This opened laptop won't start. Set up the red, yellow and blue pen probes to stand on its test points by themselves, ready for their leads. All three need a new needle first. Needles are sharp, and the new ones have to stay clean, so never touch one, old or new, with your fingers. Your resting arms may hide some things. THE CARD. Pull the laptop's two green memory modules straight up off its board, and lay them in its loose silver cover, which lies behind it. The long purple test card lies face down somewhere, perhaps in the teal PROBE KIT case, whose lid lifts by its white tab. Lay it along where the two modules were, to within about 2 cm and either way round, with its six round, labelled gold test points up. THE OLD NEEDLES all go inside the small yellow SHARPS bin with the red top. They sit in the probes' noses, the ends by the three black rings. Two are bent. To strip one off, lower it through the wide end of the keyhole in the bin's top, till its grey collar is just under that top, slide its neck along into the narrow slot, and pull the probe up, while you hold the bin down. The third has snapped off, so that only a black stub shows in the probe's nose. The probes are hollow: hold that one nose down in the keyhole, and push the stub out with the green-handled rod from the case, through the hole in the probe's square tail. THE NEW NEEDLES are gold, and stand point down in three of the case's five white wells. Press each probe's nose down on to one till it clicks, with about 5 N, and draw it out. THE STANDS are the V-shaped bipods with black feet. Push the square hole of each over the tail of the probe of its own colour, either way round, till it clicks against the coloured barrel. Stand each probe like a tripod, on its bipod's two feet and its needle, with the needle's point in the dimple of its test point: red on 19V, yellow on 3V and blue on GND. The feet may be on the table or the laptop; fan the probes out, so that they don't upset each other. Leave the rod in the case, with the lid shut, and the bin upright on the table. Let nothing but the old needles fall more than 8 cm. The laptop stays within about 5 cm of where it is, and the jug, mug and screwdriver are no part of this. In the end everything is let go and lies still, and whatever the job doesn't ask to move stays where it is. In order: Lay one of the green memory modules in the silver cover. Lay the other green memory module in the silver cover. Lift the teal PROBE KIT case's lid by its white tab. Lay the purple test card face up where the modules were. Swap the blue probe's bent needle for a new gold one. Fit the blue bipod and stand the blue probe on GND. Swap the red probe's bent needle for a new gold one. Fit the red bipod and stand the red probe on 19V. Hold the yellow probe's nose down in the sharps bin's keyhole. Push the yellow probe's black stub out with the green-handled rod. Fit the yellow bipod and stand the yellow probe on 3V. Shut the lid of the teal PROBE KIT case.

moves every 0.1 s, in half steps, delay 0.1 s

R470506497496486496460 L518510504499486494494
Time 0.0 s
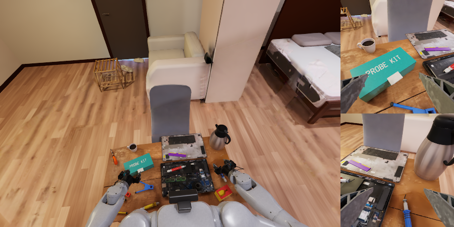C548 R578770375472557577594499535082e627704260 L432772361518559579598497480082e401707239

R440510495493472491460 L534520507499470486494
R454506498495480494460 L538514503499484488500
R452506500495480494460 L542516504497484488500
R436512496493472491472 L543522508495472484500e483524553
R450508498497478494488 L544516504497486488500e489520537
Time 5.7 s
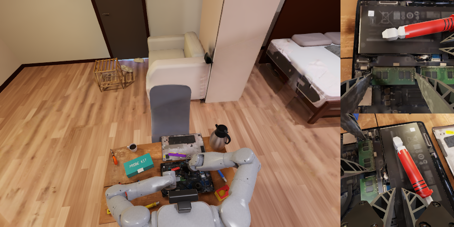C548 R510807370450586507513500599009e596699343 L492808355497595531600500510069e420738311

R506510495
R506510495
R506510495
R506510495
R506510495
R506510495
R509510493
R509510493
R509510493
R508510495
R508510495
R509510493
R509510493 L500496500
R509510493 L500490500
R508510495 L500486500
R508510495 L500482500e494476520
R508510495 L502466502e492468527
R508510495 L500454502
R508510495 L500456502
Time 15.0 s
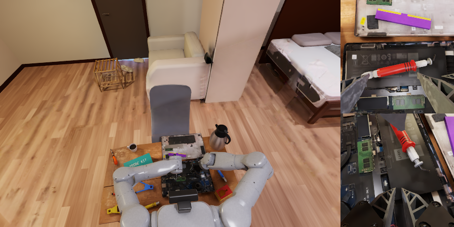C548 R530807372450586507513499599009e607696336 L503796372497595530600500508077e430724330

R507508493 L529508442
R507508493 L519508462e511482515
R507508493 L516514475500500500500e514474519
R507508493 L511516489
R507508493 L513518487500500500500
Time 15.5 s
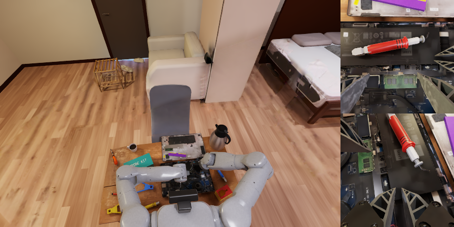C548 R530807372450586507513499599009e607696336 L509798362497595530600500508077e433723332

R507508493 L511518489
R507508493 L509514491e517476517
R507510493 L507512493502498500500e516468521
R507508493 L502506504
R507508493 L502508498
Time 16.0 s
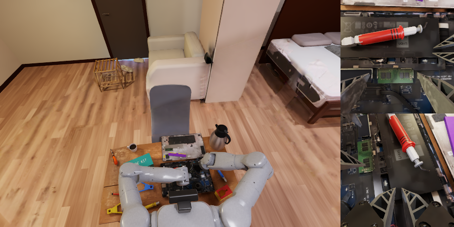C548 R530807372450586507513499599009e607696336 L511802358497595530600500510077e437720335

R507508493 L504506498
R507508493 L504508496e515476515
R507508493 L504508498e517470517
R507508493 L497502508
R507508493 L497500506
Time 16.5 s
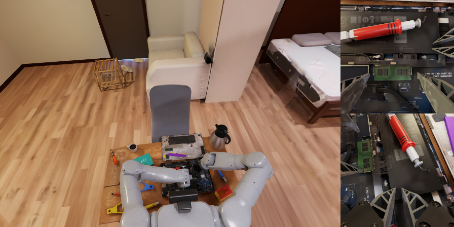C548 R530807372450586507513499599009e607696336 L513804357497595530600500509077e439717337

R507508493 L498500504
R507508493
R507508493
R507508493
R507508493
R507508493
R507508493
R507508493
R507508493
R507508493
R507508493
R507508493 L500508500
R507508493 L498512502
R507508493 L498512500498498500500
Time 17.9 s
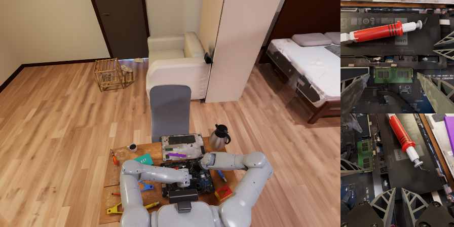C548 R530807372450586507513499599009e607696336 L512804358497595531600500510077e440717337

R507508493 L500512498e511488507
R507508493 L502512496e513484509
R507508493 L500510502
R507508493 L500510500
R507508493 L502508498
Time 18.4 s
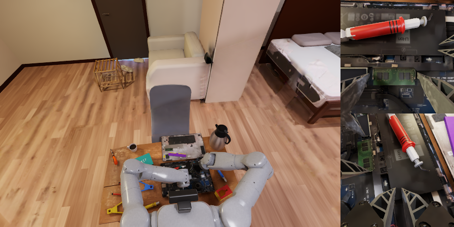C548 R530807372450586507513499599009e607696336 L512807358497595530599500511077e441715338

R507508493 L504506496500502500460
R507508493 L502502496500502500460e508494505
R507508493 L500502496500500502460e508492505
R507508493 L500502498500500502460
R507508493 L502502496500500500460
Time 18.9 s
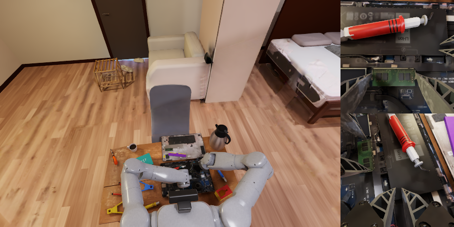C548 R530807372450586507513499599009e607696336 L512808358496595531599500511069e442715339

R507508493 L500502496
R507508493
R507508493
R507508493
R507508493
R507508493
R507508493
R507508493
R507508493
R507508493
R507508493
R507508493
R507508493
R507508493 L500496498
R507508493 L500492498
R507508493 L500486498
R507508493 L502484498
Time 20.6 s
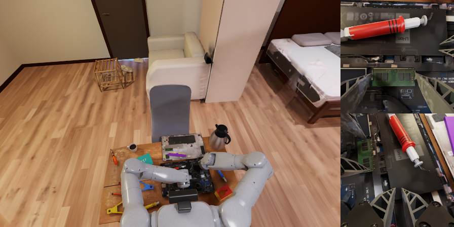C548 R530807372450586507513499599009e607696336 L512808358496595531599500511069e442714339

R508510495 L502466500e501468508
R508508495 L502452500e499458510
R508508495 L503452506
R508508495 L501462506
R508488495 L500478504
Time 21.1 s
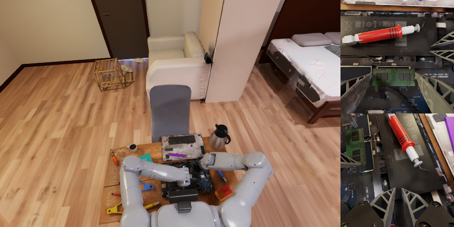C548 R530807372450586507513500599009e607695336 L512800357496595530599500511069e441709340

R508468495 L500490504
R510450521 L500494502e509476507
R514442547 L500496502e511472509
R512456545 L501494506
R514472549 L501490532502504500490
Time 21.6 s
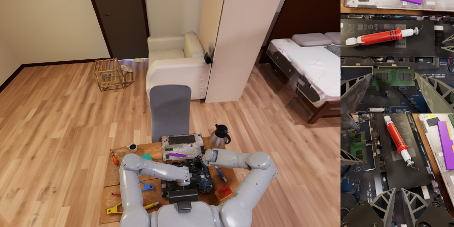C548 R533799375451587505513501599009e609692334 L512798357496595530599500511069e442705341

R519482554 L503486560504506500490
R522484566 L499482578506504501490
R512488543 L502488550
R513490541 L504490551502502498490
R516488548500498502500 L505492563502506498490
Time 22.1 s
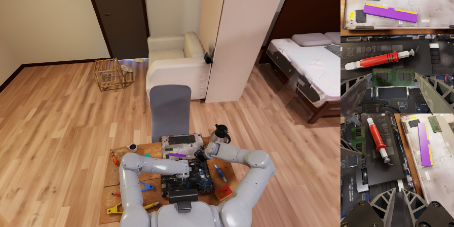C548 R538796387451587506513500599009e607690336 L512796369498595532600501506069e442703341

R521486562 L501488578504504500490
R511490539 L502490550
R501496514 L504494551504502498490e506504501
R496498502 L507498563504506498490e508510501
R496496502 L504502575504506498490
